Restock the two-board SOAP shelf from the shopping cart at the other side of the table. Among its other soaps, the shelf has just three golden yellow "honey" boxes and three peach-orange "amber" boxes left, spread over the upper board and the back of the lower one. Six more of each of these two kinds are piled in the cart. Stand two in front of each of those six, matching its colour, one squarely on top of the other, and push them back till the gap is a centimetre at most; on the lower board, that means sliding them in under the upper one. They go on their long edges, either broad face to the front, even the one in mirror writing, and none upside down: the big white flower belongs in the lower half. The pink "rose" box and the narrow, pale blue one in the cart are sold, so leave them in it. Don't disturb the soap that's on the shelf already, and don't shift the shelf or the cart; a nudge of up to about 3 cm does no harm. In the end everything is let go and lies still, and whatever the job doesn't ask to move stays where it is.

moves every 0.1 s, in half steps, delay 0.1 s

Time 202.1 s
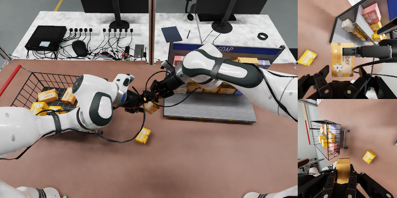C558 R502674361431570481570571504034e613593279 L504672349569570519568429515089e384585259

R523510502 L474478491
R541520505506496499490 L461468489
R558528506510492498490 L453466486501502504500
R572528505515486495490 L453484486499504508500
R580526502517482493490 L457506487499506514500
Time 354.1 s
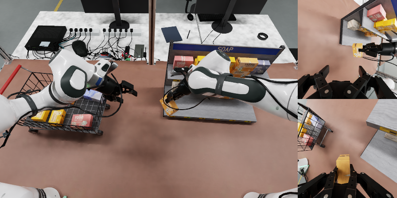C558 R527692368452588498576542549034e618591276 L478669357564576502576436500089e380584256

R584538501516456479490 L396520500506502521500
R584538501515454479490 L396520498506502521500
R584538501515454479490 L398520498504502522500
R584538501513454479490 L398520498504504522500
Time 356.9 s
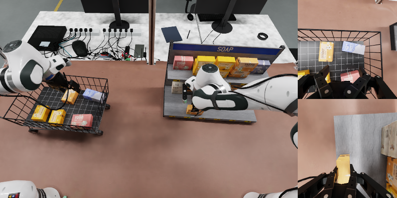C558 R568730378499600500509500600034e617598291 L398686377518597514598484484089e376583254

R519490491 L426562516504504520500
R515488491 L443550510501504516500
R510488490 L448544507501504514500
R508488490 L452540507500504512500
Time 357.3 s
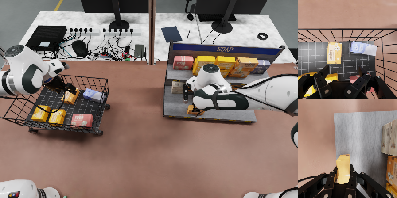C558 R570730378500600499508501600034e617598291 L390693380512598516598491483089e375583258

R508488490 L452538507502504512500
R508488490 L458534506502502512500
R508488490 L462532503502502512500
R507488493 L466528502502502510500
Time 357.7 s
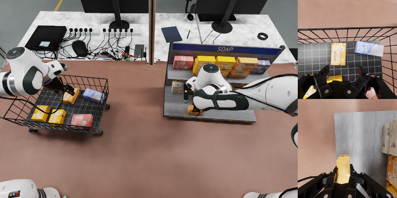C558 R570730377500600499508501600034e617598291 L385696381509598516598494482089e375584260

R505490493 L468526502500502510500
R503494495 L467526500500502510500
L472524501499502508500
L472524501501500508500
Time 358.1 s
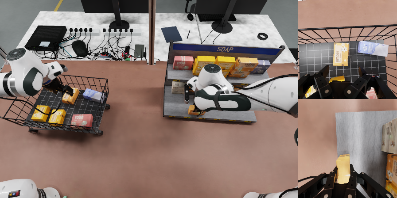C558 R571729376500600500508500600034e618597289 L383697382507598517598496481089e374584262

L470526501501500508500
L474524501501502508500
L477522498499502508500
L481518497499502508500
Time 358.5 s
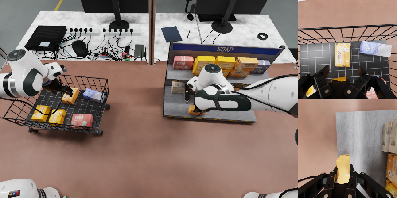C558 R571729376500600500508500600034e618597289 L381699382506598517598497481089e374584263

L483516497499500506500
L483514497
L483514497
L483514497
L483514497
L483514497
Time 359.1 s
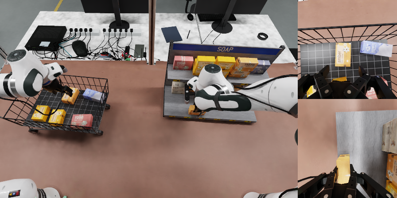C558 R571729376500600500508500600034e618597289 L381699382505598517598498481089e374584263

L487514498
L494510499
L500506500
hold
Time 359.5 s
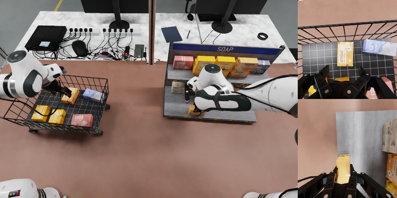C558 R571729376500600500508500600034e618597289 L379701382504599516598500480089e374584264

hold
hold
hold
L504500499
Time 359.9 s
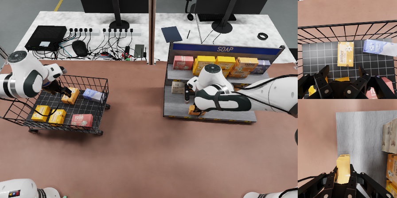C558 R571729376500600500508500600034e618597289 L378701382503599517598500481089e374584264

L504500497
hold
hold
hold
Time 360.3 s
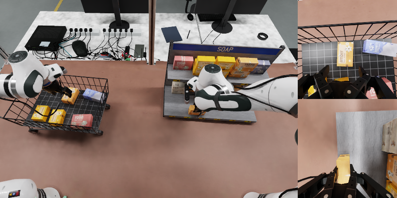C558 R571729376500600500508500600034e618597289 L379701382503599517598500481089e374584264

hold
R501504506500502498490 L500510500
R502506512499502496490 L500520502
R502510514 L501538506
R501516514 L502552510
R500518512 L502558512
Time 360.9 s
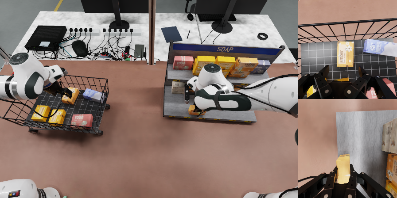C558 R571728376500600499508501600034e618597289 L379704382503598517598501481089e373584265

R502518512 L504558513
R500516512500504498534 L504554513
R500512512502504498534 L504548513
R500510512502504498534 L504542511
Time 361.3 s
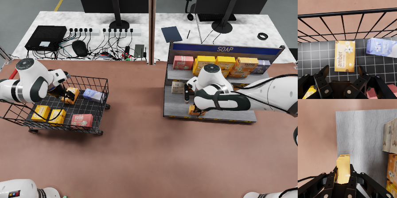C558 R571729376501600499507501600038e618598290 L379712383503599517598500481089e372585271

R500510510502502498525 L504538509
R502492510502502498513 L502530510
R501474508 L501524508
R501454506 L501514508
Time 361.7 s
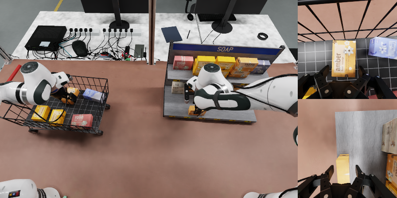C558 R571729377501600499508501600068e618597290 L379718384503599517598500481089e371587276

R502438502 L501506506
R504438497 L501500506
R503446493 L499498506
R501468492 L499498506502502500460
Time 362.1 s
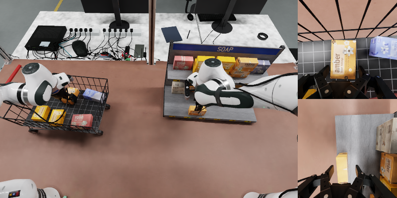C558 R571721379502600500508500600068e618596288 L379719384503599517598500481089e371587277

R501486492 L499498506502502500460
R501498492 L499498504500502500460
R501502494 L498500502500502500460
R501502494 L498500502500500500460
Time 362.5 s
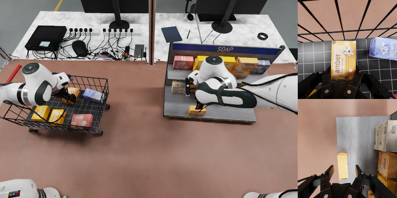C558 R571718378502600500507500600068e619595286 L380719385503598517598500481063e371587277

R501502494 L498500502500500500460
R499502494 L498500502500500500460
R499502494
R499502494
R499502494
R499502494
R499502494
R499502494
R499502494
R499502494
R499500496 L498478502
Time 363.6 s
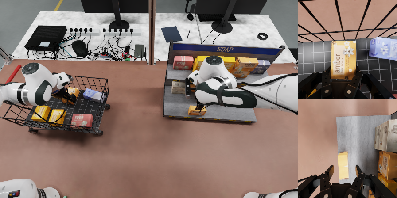C558 R571718378502600500508500600068e619595286 L380719385503598517598500481063e371587277

L498454502
L506426499495494497490
L511400494491486496490
L512410488491486496490
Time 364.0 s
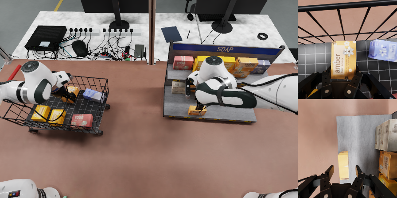C558 R571718378502600499508500600068e619595286 L379716386503599517598500482063e371587276

L525406483488478492490
L538410475484470489490
L550410473479460485490
L559408475477456484490
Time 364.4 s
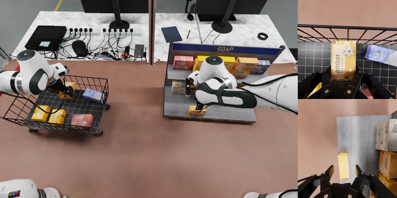C558 R571718378502600499508500600068e619595285 L380705386502599511600499494063e372586272

L563408478474456482490
L565410478474456482490
L565410478474454482490
L567412480476454480490
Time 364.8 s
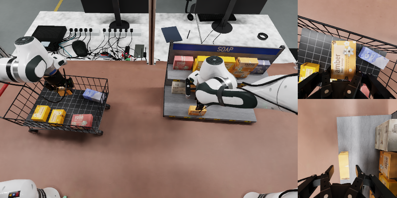C558 R571718377502600499509500600068e619595285 L385695384505600501598495518063e373585271

L567418480476458480490
L564426482478464482490
L558436485481470483490
L557446488483476483490
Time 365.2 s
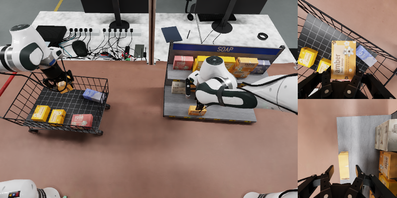C558 R571718377502600500508500600068e619594285 L390685382511599493591493541063e373585271

L553454488485480484490
L549462491487484484490
L547466491487486486490
L545470492489490486490
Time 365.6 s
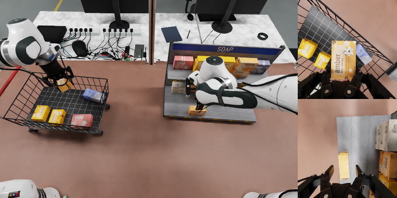C558 R571718377502600500508500600068e619594285 L392680381514598490586493551063e373585271

L543468492489492486490
L543468492489492486490
L543466492489490486490
L541470493492494487490
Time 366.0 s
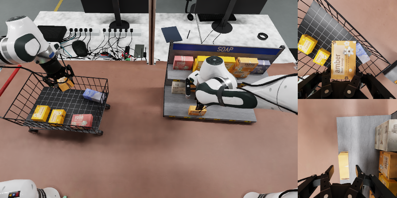C558 R571718377502600500508500600068e619594285 L394678381517598488582493556063e372586272

L537474493492498487490
L535478492494500489490
L535480492494500489490
L535480492494500489490
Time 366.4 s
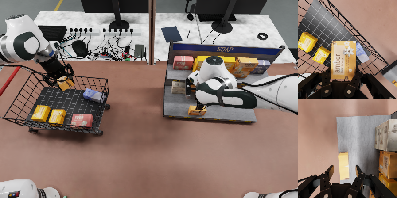C558 R571718377502600500508500600068e619595285 L395677381517598487581493558063e372586273

L535480492494502489490
L535480492494502489490
L535480494496502489490
L535480494496502489490
L535480492496502489490
L535480492496502489490
L535480492496502489490
L535480492496502489490
L500500500500500500490
L500500500500500500490
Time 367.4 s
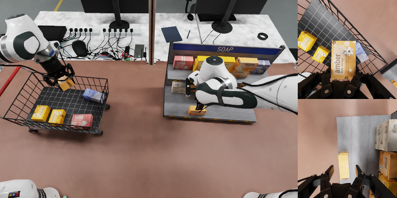C558 R571718377502600500508500600068e619595285 L396677381519597487580493559063e372586273

L496502501
L496502501
L498500500e500500500
Le500500500
L500500500e500500500
Le500500500
hold
hold
hold
hold
Re500500500
Re500500500
Re500500500
Re500500500
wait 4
R492498491502496502500 L512498498498494498490
R483498483504492501500 L524494496495488497490
R469496465509486503500 L545492490491480496490
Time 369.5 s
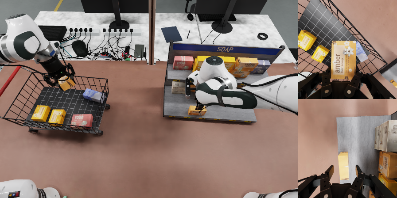C558 R571718378501600500508500600068e619594285 L396677381519597487579493560063e373586273

R461492450511482504500 L563488487486472492490
R454486437515478503500 L578484484484468489490
R455482431517478503500 L584480481481466487490
R457478429517476503500 L586480480481464487490
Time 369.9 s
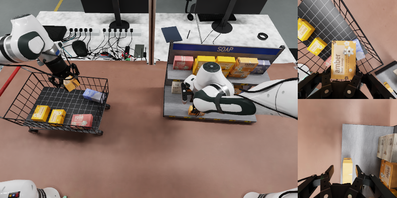C558 R563719373498600505500495600068e618593282 L404676379521597485570495571063e373586273

R461478430518476501500 L584480483479464485490
R464476435518474501500 L584480483477464486490
R465474439520474498500 L585482485477464486490
R464468446522472498500 L585482485477464488490
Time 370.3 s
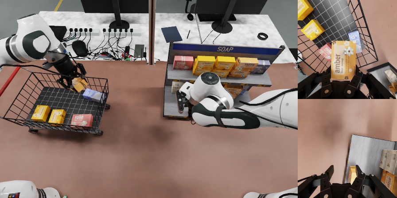C558 R554717363493599512489487599068e618590274 L416674376528594482555499584063e374586273

R462462448522472496500 L587482484476464488490
R461454452524472496500 L587482484476466488490
R461450454524472496500 L587480484475466486490
R458440459526474495500 L583482487475466486490
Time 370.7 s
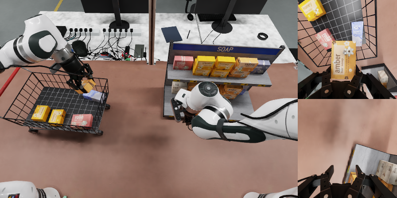C558 R546713356490597520476478595068e619588267 L427672374535592480538506592063e375586274

R456432461528474495500 L581482487476468488490
R468440471522480496500 L561484491480476489490
R468436471524480496500 L562484493480478489490
R465432474524478496500 L564484493480476489490
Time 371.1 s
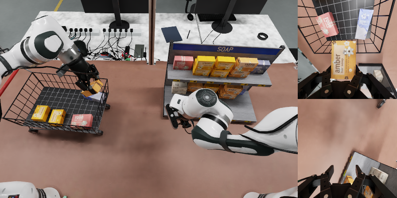C558 R537705350486595528464469588068e620586261 L437671372540589477524515596063e376587275

R469440477524480496500 L558486496480478489490
R465436476524480496500 L564486493480478489490
R461432475526478495500 L568484494480476489490
R465438478524480496500 L562484495482478491490
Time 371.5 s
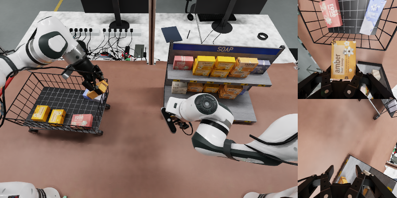C558 R530696347483592535455461580068e622585255 L445670370545586474513523597063e377587277

R461432477526480495500 L564484496480478491490
R459428477528478495500 L567484498480476491490
R462434480525482493500 L561486501482478491490
R458430481527482493500 L565486502482476489490
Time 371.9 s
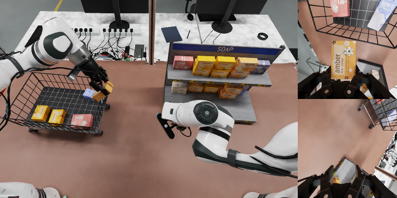C558 R523688342479588542446454570068e623585250 L453669368548583472502531595063e377588278

R454424482527482493500 L569486502480476489490
R459432485525484493500 L563486501482478491490
R456428484527484491500 L565486500480478491490
R454424484529484491500 L569484502478476492490
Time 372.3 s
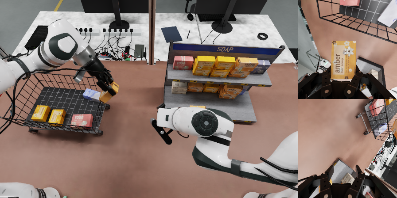C558 R516679338475584548438448558068e624584247 L460668367552580470492539592063e378588279

R461432487527488491500 L564486503480478491490
R459426485527488491500 L565486502480478491490
R456424484528486489500 L569486500478476490490
R461430487527488491500 L563486501480478491490
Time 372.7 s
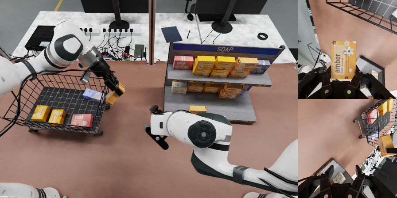C558 R508670335471579554431444546068e625584244 L468667366556577469483548586063e379589281

R455430490529488491500 L569488500478478492490
R450430495531486490500 L577490498476476492490
R447444508529488491500 L584496495476476490490
R442460519527490493500 L586502493478476490490
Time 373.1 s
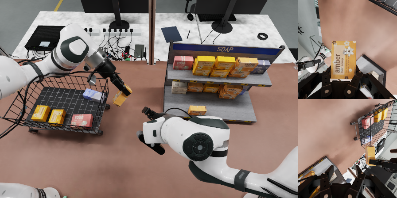C558 R501662331469573560425442532068e624585243 L477666364560573467474556578063e381590283

R456478524519494494500 L566500496484484491490
R458500538511498496500 L556506496486486492490
R460512548508500499500 L548506497490488492490
R460516550508500499500 L546506498491488494490
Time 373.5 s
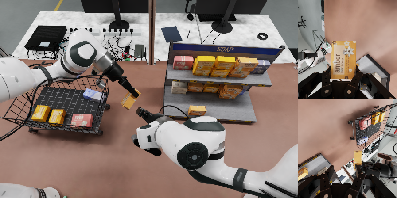C558 R497659332467569565422441523068e622585245 L486668362563570467469562572063e382591285

R465514541506500499500 L536504498493492493490
R468510536 L532504496495492493490
R472506534 L528504499495494493490
R473504531507502503500 L526506499495494493490
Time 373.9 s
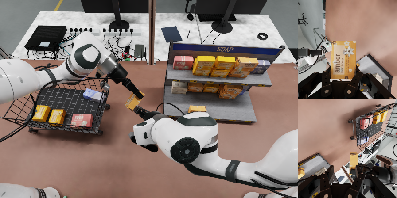C558 R494662336468569565421442522068e619585250 L490670361564569466468564570063e383592286

R475504531507502503500 L524506498495494495490
R477502529507502503500 L522504498497494494490
R477502529 L522504498497494494490
R477502529 L522506498497494494490
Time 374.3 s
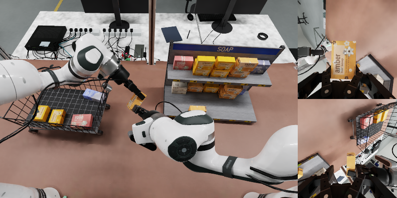C558 R493664338468568565421442521068e618586253 L492671360564569466467564569063e384592287

R478500526 L520504498497494494490
R480498522 L516502499497496492490
R481494520 L512500500497496492490
R483492519 L510498500497496494490
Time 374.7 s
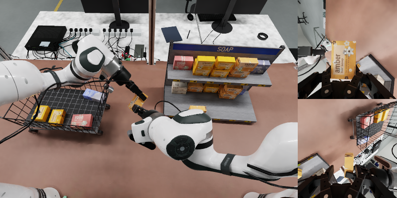C558 R492665339468568565421442521068e617586255 L494672360564569466467565569063e384592287

R483492517 L508498501499496494490
R483492517 L508496501499496494490
R483492517 L508496501499496494490
R483492519 L508496501499496494490
R485492519 L508496501499496494490
R487494517 L508496501499496494490
R490498512 L506498499499496494490
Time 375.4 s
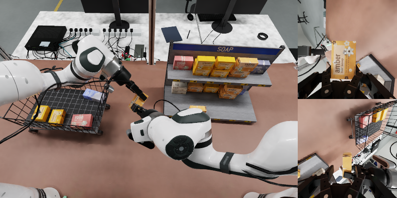C558 R491664340467567566422441521068e616586256 L494672360565568466467565568063e384592288

R493498507
R497498505
R499496504
R499496504
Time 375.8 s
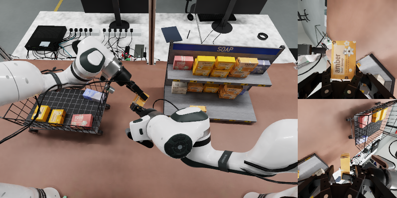C558 R490664340467567566422441521068e616586257 L495672360567567467467567567063e384592288

R499496506
R499496506
R499496506
R499496504
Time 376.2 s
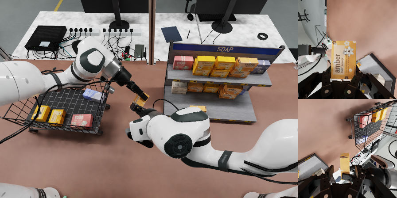C558 R490664341467567566422441521068e616586257 L495672360567566467468567567063e384592288

R499498504
hold
hold
hold
